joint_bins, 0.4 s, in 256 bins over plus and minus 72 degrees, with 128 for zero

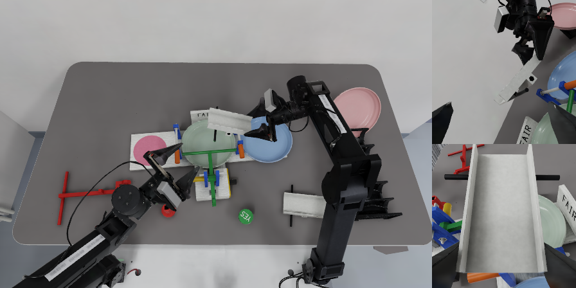R joints 6 123 112 -73 -61 -70, 417 -100 184, -8 85 -52, 97 -4 -23, 68. L joints -37 57 22 37 8 53, 276 75 256, 73 -69 0, -42 -45 -79, 85. Camera 16 7 896, 43 -1 -90, 1 -100 1

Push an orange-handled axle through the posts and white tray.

122 144 141 122 133 97 80 106 148 161 80 95 75 88
